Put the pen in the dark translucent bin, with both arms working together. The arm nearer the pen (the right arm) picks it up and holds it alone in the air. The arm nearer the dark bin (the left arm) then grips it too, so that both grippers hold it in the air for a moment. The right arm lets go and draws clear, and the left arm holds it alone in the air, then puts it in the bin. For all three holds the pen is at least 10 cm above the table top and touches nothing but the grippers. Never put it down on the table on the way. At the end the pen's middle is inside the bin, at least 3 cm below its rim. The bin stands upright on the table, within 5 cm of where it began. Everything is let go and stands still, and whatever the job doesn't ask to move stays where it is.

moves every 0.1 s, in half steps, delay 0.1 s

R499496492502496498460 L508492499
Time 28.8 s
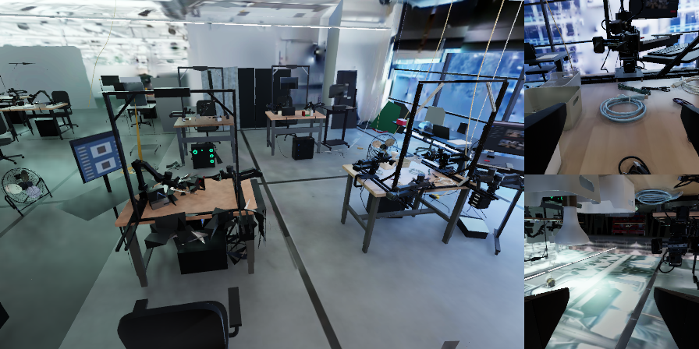C525 R974771948403507522478501402080 L873767917597502524523511403080

R500490486504494499460 L518484501
R502490466507484493460 L530470501498502498500
R505492450512478490479 L536458502497502495500
R513490429517468485490 L545450500497504495500
R519490416521460483500 L551448501497504495500
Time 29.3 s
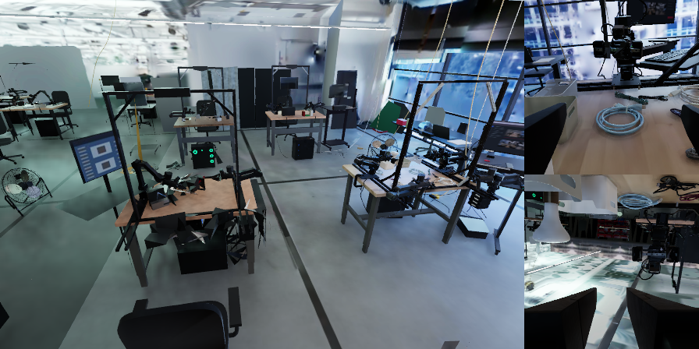C525 R975768938401512507494510401027 L880760917598501522522509403080

R530490408526452480500 L553444501497504495500
R539490403528448481500 L553448501495502495500
R551494407528446481500 L553446501495502495500
R556496412528446481500 L552450503496502497500
R563494420529446483500 L550448503496504497500
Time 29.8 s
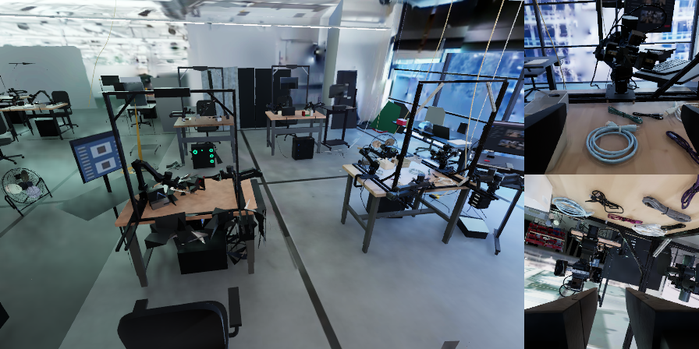C525 R986766915410531468541529413026 L894749918598501520520505402080

R568496425529446485500 L551450501494504497500
R573496432529446487500 L553450501494504497500
R577496434527444486500 L553450499
R584496440527444486500 L547454500496502497500
R589496445528444489500 L540462501
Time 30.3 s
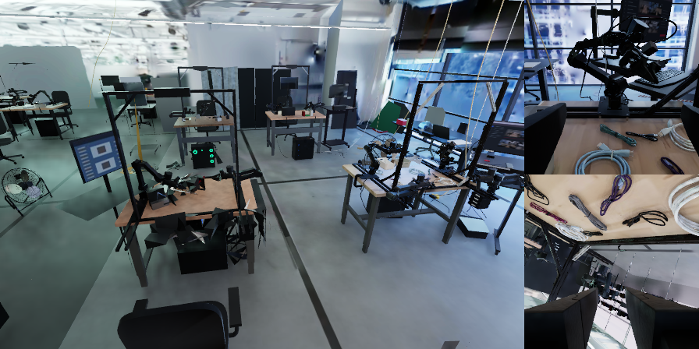C525 R999765900435550443575538447026 L906738918599500517517502401080

R594494450528444491500 L528474503498502500500
R597496454528444491500 L520478500
R607496458530444491500 L510488500
R612496463530444493500 L502494500
R621494469529444495500
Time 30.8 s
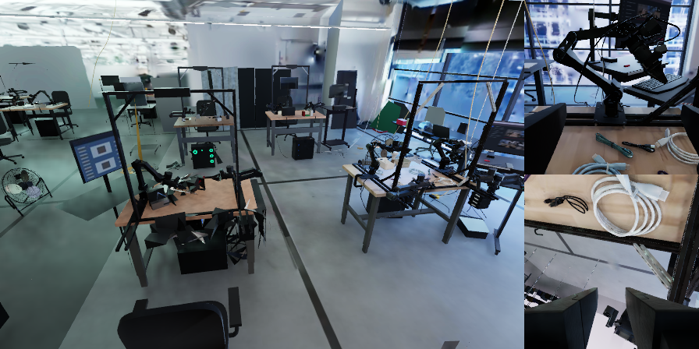C525 R999764888471570434592538499026 L911734918599500516516500401080

R628494476529444497500
R635494483529444497500
R636494489527446497500
R638496498526448501500
R640496502524450500500
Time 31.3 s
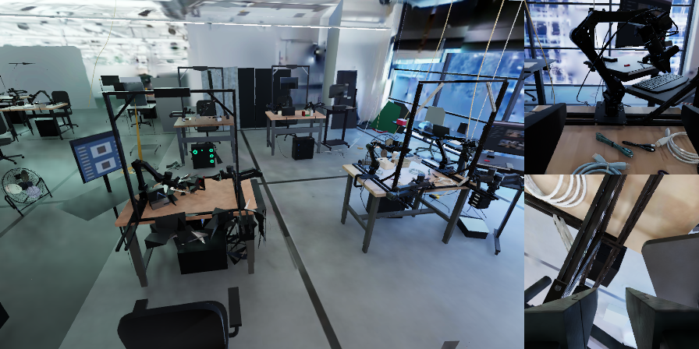C525 R999763883502585448581529551026 L911734918599500516516500401080

R637498508522454502500
R636498512520456502500
R637502518518456501500
R635504520516458501500
R634506526516458501500
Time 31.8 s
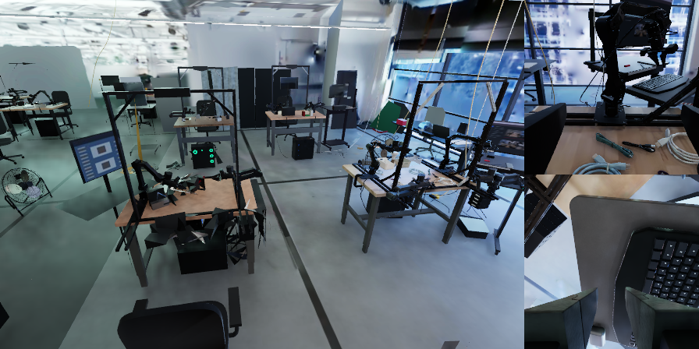C525 R999762885517593468554518582026 L911734918599500516516500401080

R633508528514458500500
R633510532512458500500
R632512534512458500500
R627514539511460498500
R625518538509460495500
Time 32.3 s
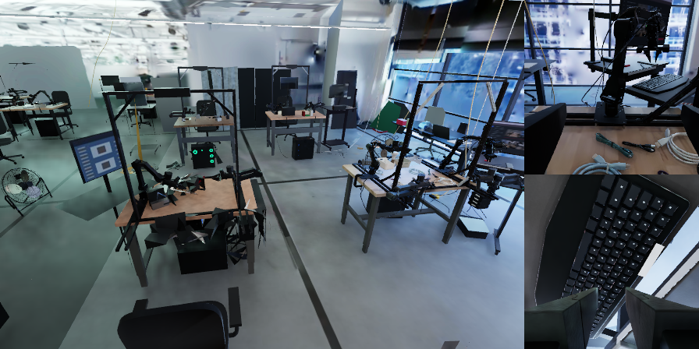C525 R999765893526596487520508598026 L911734918599500516516500401080

R609518538507464495500
R595518535505468495500
R574516529505474495500
R563514525503478496500
R542512518503484496500
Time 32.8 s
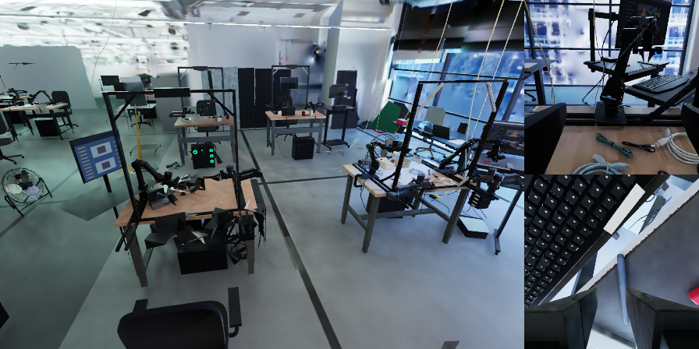C525 R999769901531595500493503600026 L911734918599500516516500401080

R528508513502490498500
R513504504
R506502501
hold
R500504502
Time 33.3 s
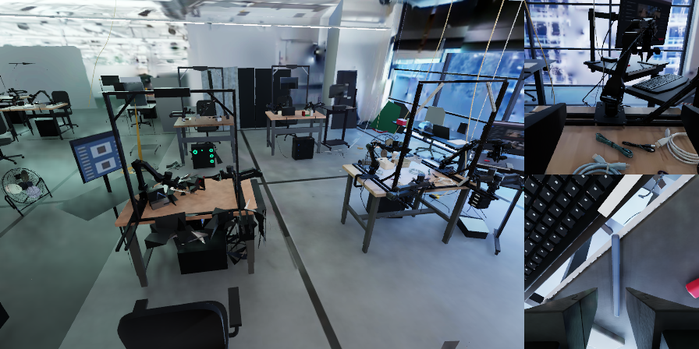C525 R999771903532595503486502599026 L911734918599500516516500401080

hold
hold
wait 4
R502512500
R504522503502500502500
R507532505503498505500
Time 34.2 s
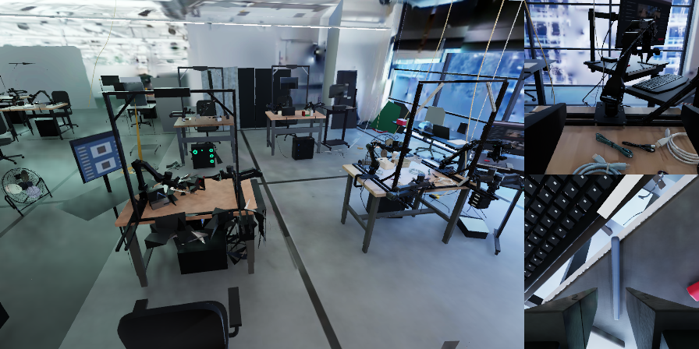C525 R999772903532595503486502599026 L911734918599500516516500401080

R507536507503498507500
R505530505
R506524503501500504500
R504512501
hold
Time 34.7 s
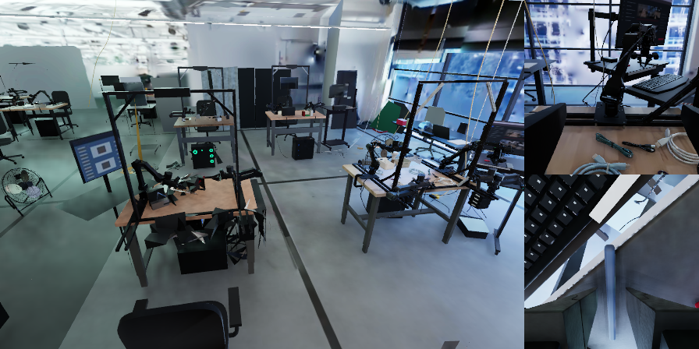C525 R999779905528596505485499599026 L911734918599500516516500401080

hold
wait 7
R500506500500500500492
R498506502500500500492
R498506502500500500485
R498506502502500502487
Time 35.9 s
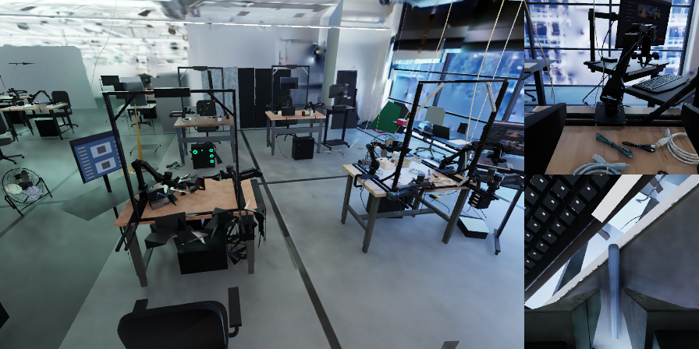C525 R999779904529596504486500599017 L911734918599500516516500401080

R498506502502500502490
R500504500500500500493
R494490501500500500495
R488474500500500500495
R484466499
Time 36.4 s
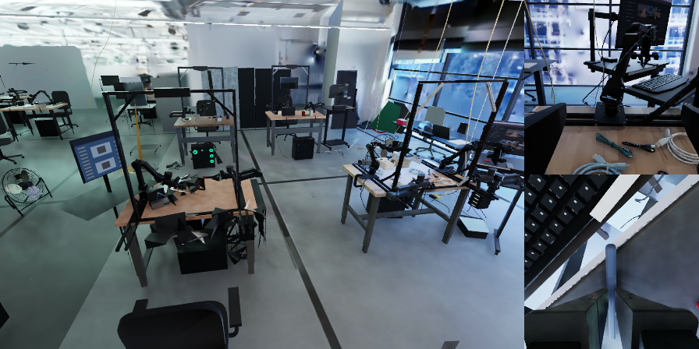C525 R999779905528596505486499599007 L911734918599500516516500401080

R486458498
R492472497
R498488500
R502494500
R500494502
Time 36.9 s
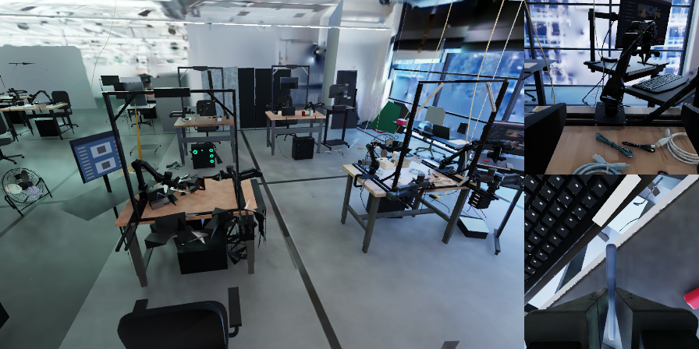C525 R999774904528596505486499599007 L911734918599500516516500401080

R500496500
hold
R500496502
R500496502
hold
hold
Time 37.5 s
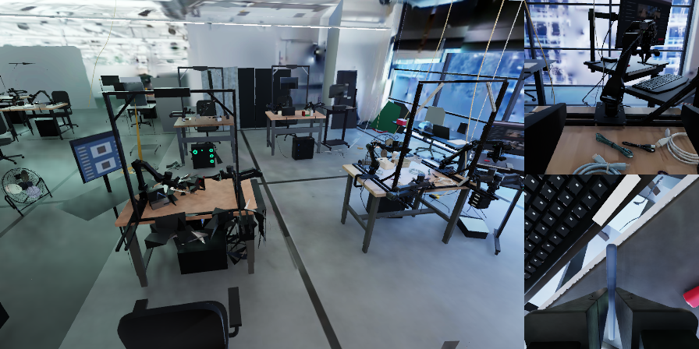C525 R999773904528596505486499599007 L911734918599500516516500401080

hold
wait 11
R494494497498502498494 L500500500498500500460
R485490493498504500494 L500500502498500500460
R466480484498510500494 L500500500500500500473
R449474477496514501494 L500500500500500500493
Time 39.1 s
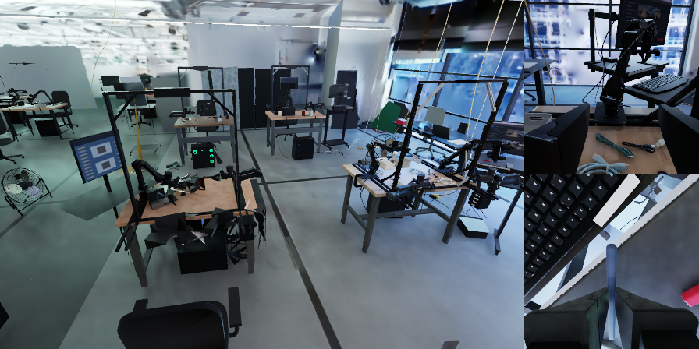C525 R999771903529596503488500599007 L911734918599500516516499401041

R422468468494522501494
R407466465492526501494
R387464460490530500494
R377464458488532498494
R371468461486532498494
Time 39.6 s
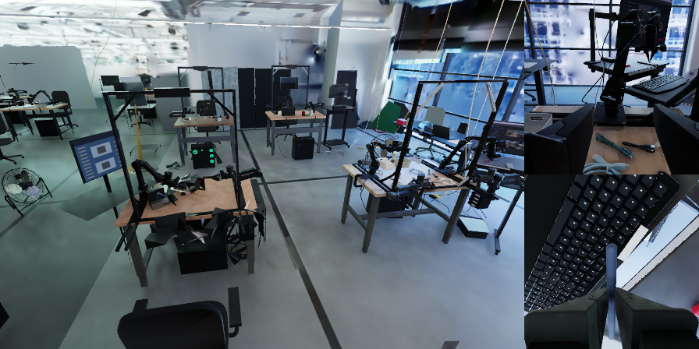C525 R999762894529595490511508599007 L911734918599500516516499401041

R370470463485534495494
R368472466483534495494
R365476468483534495494
R365480472481536493494
R364480476479538492494
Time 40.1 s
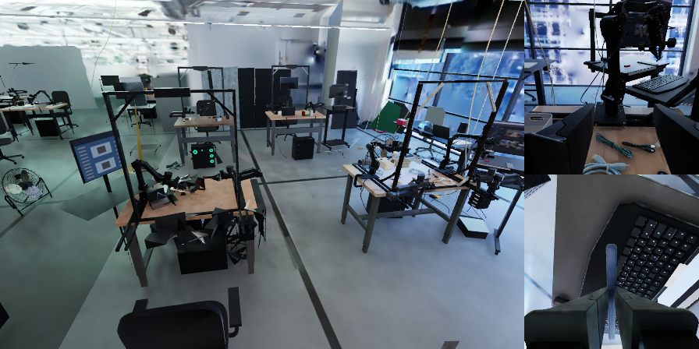C525 R999755886527591469537519591007 L911734918599500516516499401041

R363482480475540494494
R363484484472540495494
R362488486470544495494
R362490490470546495494
R361490492468550496494
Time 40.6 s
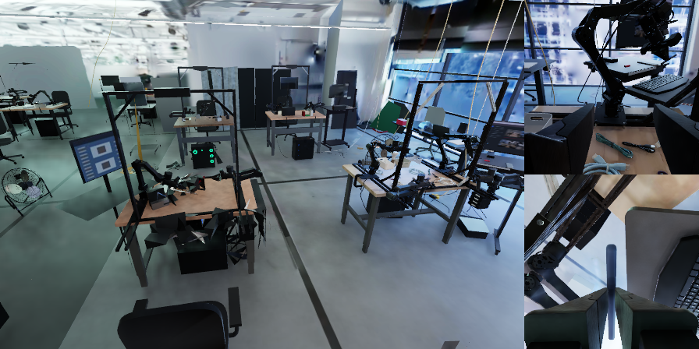C525 R999751882516579441568535565007 L911734918599500516516499401041

R363488494466554498494
R369488497465556500494
R370488499465556502494
R374488500467554504494
R376486500466554506494
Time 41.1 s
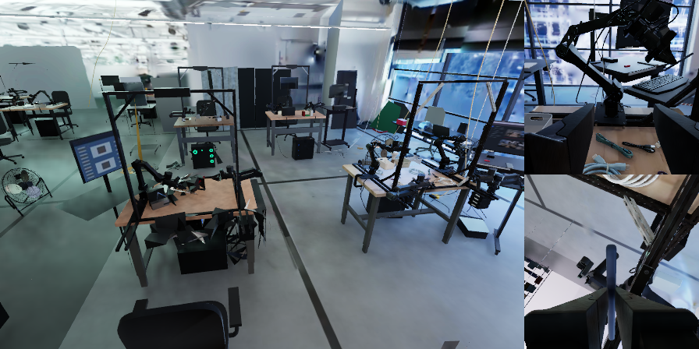C525 R999748881478555420587548509007 L911733918599500516516499401041

R375484504466554506494
R371484506467556504494
R366484509464554506494
R363484514464552506494
R363484527464550506494
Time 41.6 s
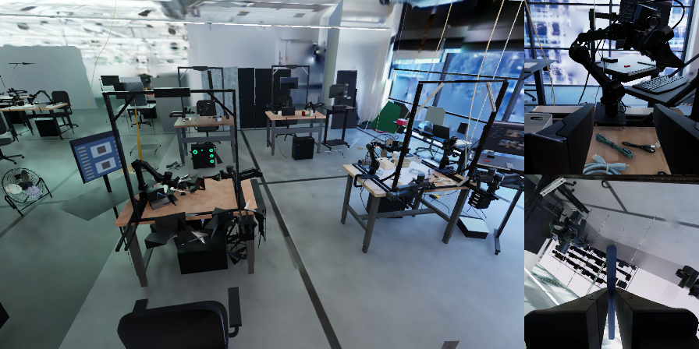C525 R994743883438528427575547454007 L911733918599500516516499401041

R366486533466548506494
R368488544466544508494
R371488550466542508494
R372494561466538508494
R376490568463536512494
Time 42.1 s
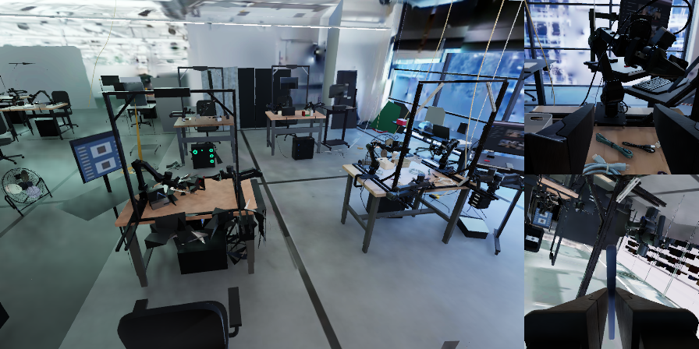C525 R963741893415508448551534421007 L911733918599500516516499401041

R383496575465534512494
R391496576465532512494
R406500573470528511494
R417502567472522511494
R435500558478518510494
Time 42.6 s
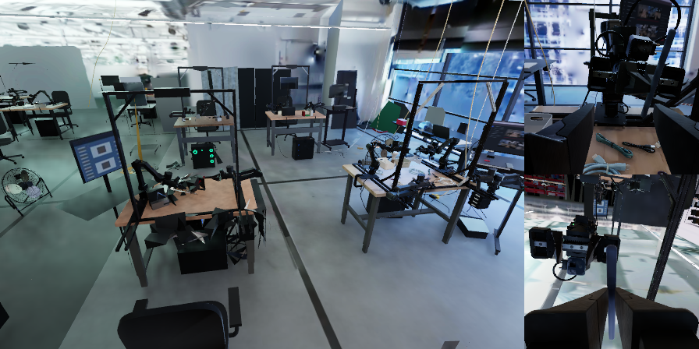C525 R934740912404486476523510403007 L911733918599500516516499401041

R447502549482514509494
R464502532486510508494
R475500524491506506494
R490500510
R495500503
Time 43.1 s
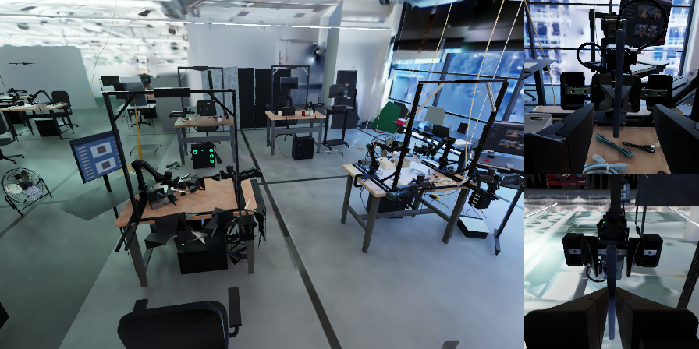C525 R926741920403478486514501401007 L911733918599500516516499401041

hold
hold
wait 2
L510498502
L518496503
L539492509
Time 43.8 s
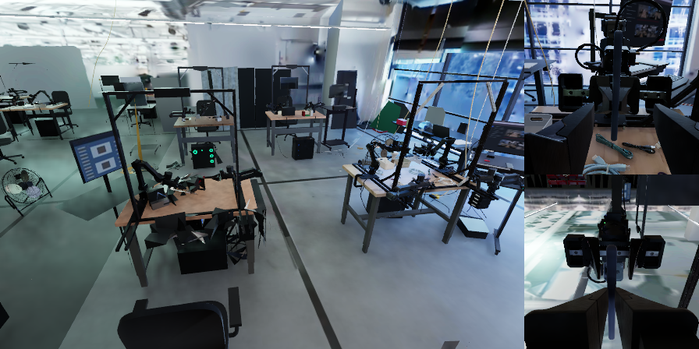C525 R926741920403478486514501401007 L913733918599500516516499401041

L556488516
L562486515
L561490513
L547498510
L532496506
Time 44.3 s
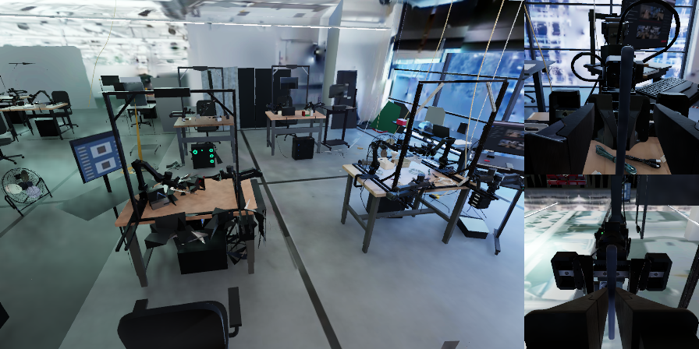C525 R926741920403478486514501401007 L925731921599500516516499401041

L516500501
L506498501
hold
hold
L500502500502500500460
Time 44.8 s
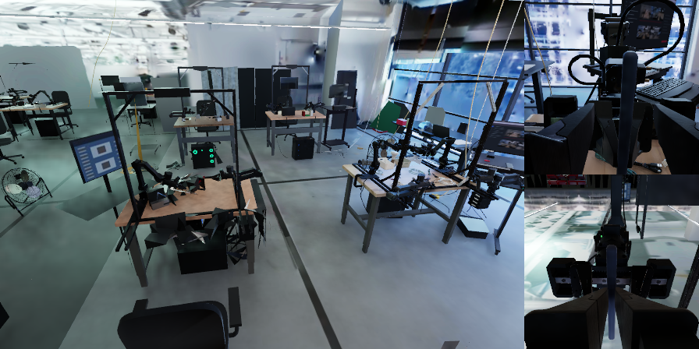C525 R926741920403478486514501401007 L928730922599500516516499401041

L500504500502500500460
L500502500500500500473
L500502502500500500493
L500498500500500498493
L500500500500500500494
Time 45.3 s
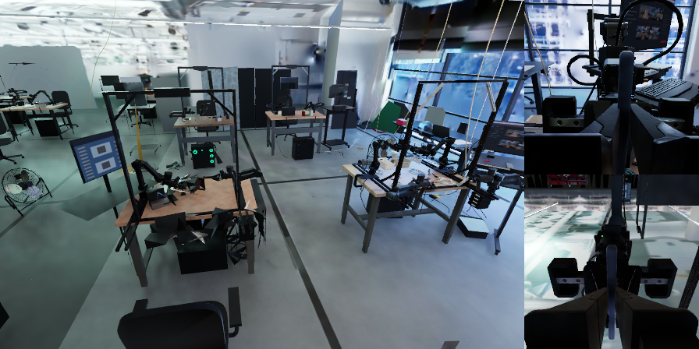C525 R925741920403478486514501401007 L929731922599500516516500401007

hold
hold
hold
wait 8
R502500502500500500540
R504498501500500500540
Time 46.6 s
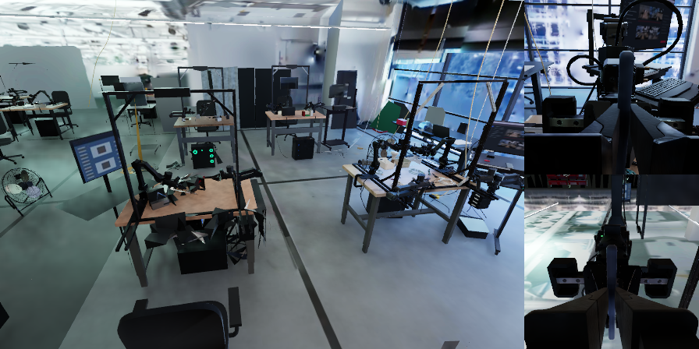C525 R926741920403478486514501401011 L929731921599500516516500401007

R514504502501500496535
R522506504501502494515
R543512508501500492500
R561516511502500488500
R580522516502502486500 L491500503502502502494
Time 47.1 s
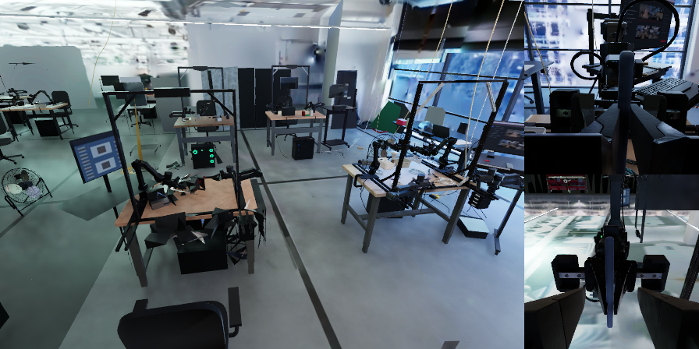C525 R932742921403482485515501401049 L929731922599500516516500401007

R593524514502502486500 L483500507501502506494
R595524517502500486500 L458502517500502514494
R589524514502500488500 L441506522500502520494
R573520513500500490500 L416514536501504529494
R561516511499500492500 L403520542502506535494
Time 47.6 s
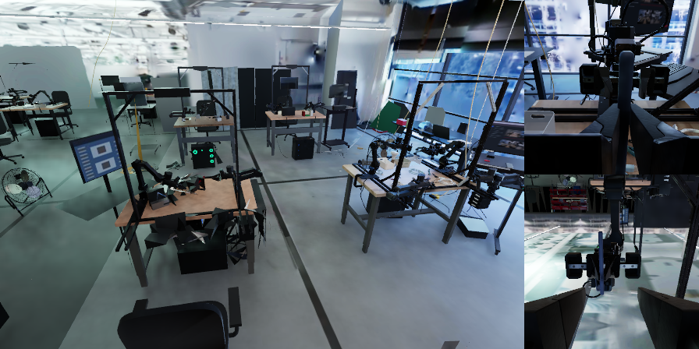C525 R954747924401493485515501401049 L919732926598511514514501401007

R543508510 L389532553501508541494
R530510505501500496500 L384538559501508543494
R514504502 L383544563503508543494
R504502501 L385548563503508543494
L389556566501508543494
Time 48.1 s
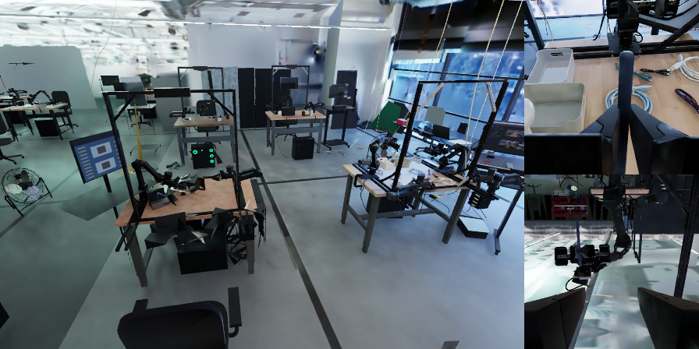C525 R963749926401497485515500401049 L888742942587548508506505400007

L389560568500506545494
L392566568500508545494
L394568569502508545494
L398576569502508547493
L401578568501506549493
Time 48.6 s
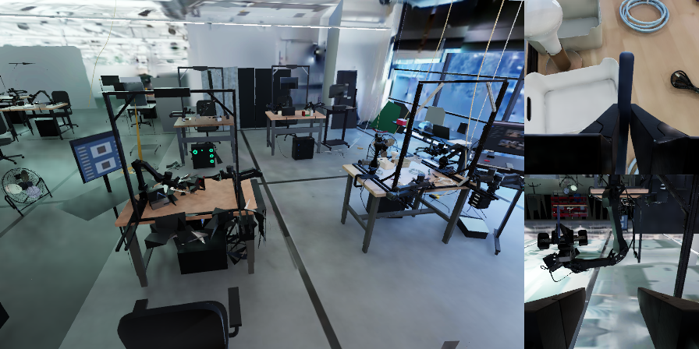C525 R963749926401497485515500401049 L863757957566575503498506400007

L412578562500506549493
L421574555500506549493
L440566542501508543493
L452560532499506538493
L470542519501504529493
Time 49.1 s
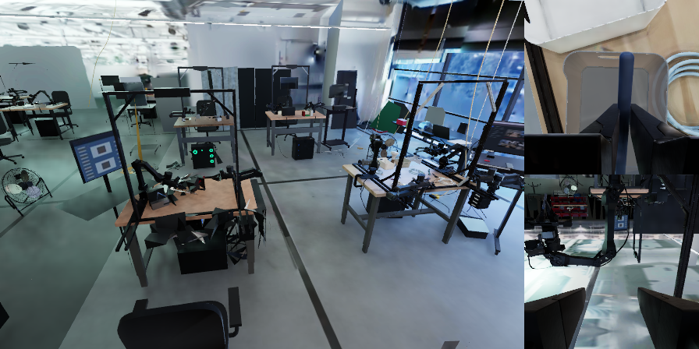C525 R963749926401497485515500401049 L843777970529596498489502401007

L479530515500504522493
L491514506500502510493
L497506504
hold
hold
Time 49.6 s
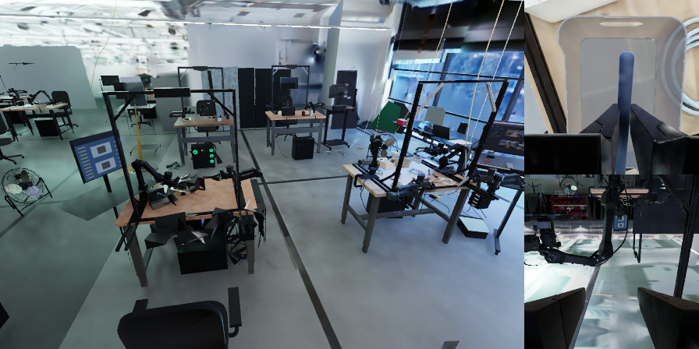C525 R963749926401497485515500401049 L840781972519598498487501401007

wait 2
L500506500501500504493
L502514498501500508493
L505538497503500519493
L507556497503498527493
L507580497502498525493
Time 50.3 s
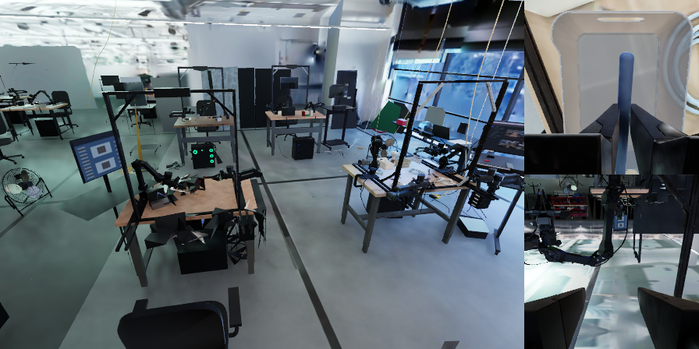C525 R963749926401497485515500401049 L841785971511599500487501401007

L502592500503498519493
L502590502501498508493
L502580502
L502564500
L502554500
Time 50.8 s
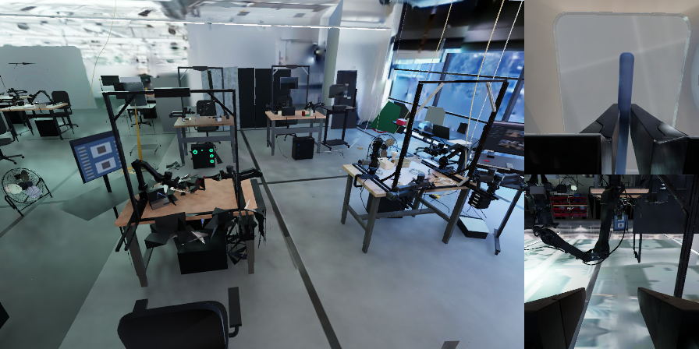C525 R963749926401497485515500401049 L841806971500600501488501401007

L502538500
L502528500
L500514500
L500506498
L500500498
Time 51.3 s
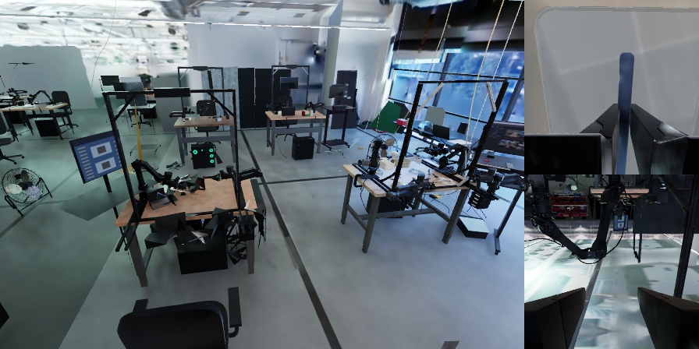C525 R963749926401497485515500401049 L841813971500600501488501401007

hold
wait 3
L500498502502500500523
L500498500500500500523
L500486500500500500519
L500474500
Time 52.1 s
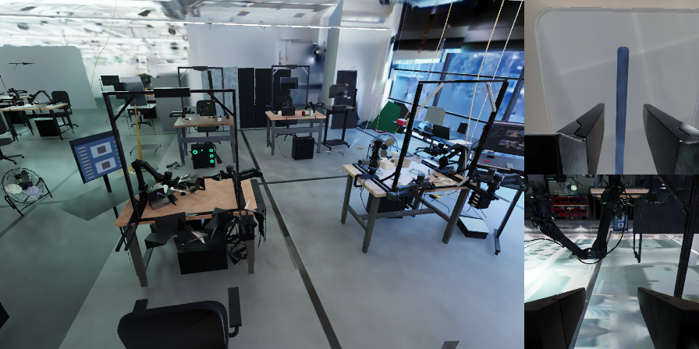C525 R963749926401497485515500401049 L841813971500600501488501401028

L498446502
L496426499
L492408499
L488400498
L488412500
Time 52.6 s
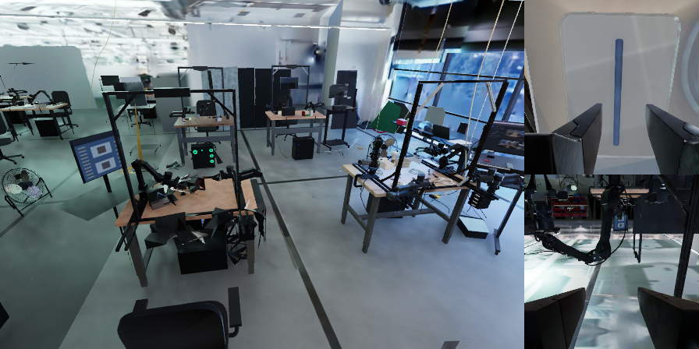C525 R963749926401497485515500401049 L840797971500600501488501401030

L486428502
L488452500
L490466500
L496482501
L498494500
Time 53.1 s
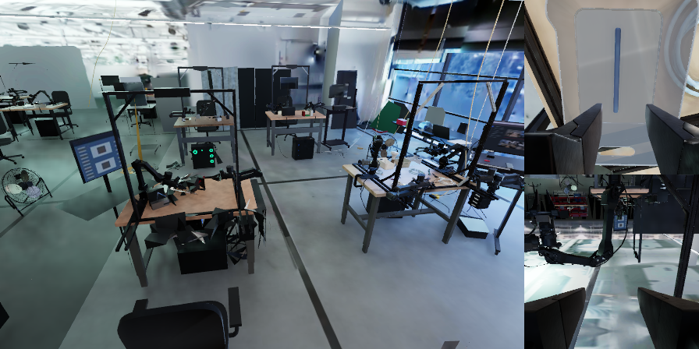C525 R963749926401497485515500401049 L838783972500600501488501401030

hold
hold
hold
hold
hold
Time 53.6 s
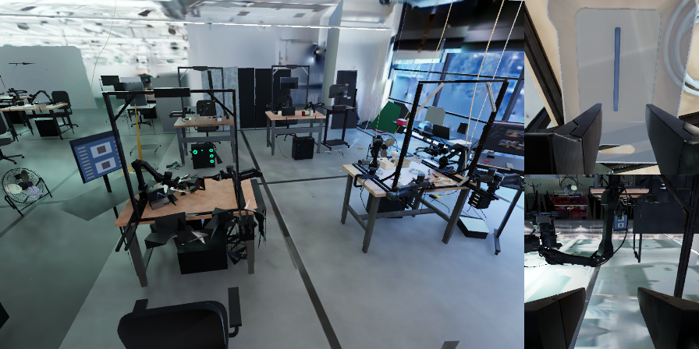C525 R963749926401497485515500401049 L838782971500600501488501401030

hold
hold
hold
hold
hold
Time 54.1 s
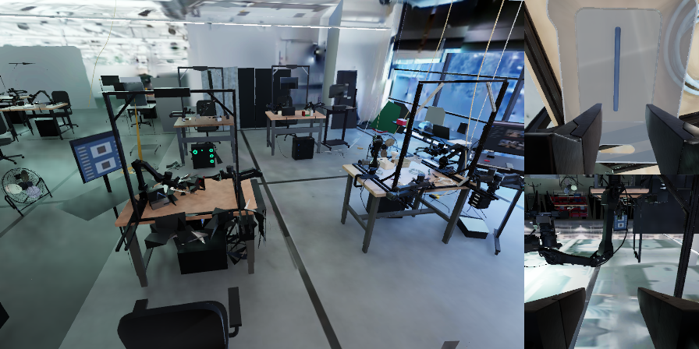C525 R963749926401497485515500401049 L838782971500600501488501401030

hold
hold
hold
hold
hold
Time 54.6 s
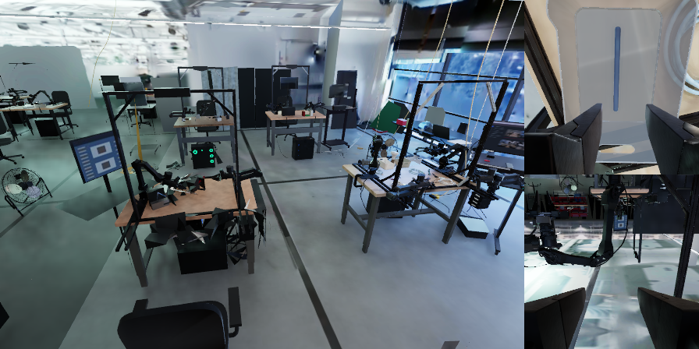C525 R963749926401497485515500401049 L838782971500600501488501401030

done
